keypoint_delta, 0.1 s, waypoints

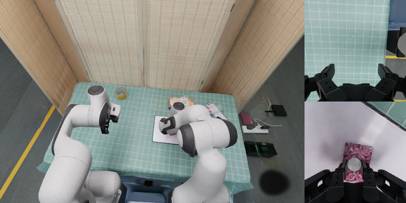R 177 1181 529, 0 100 -1, -91 -1 -41, 26. L -235 909 424, -1 100 -4, -9 -4 -99, 85. Camera 1208, 2 84 55, 100 -2 0

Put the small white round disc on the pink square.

R500500500477500490524500511 L500501500500499500501499500
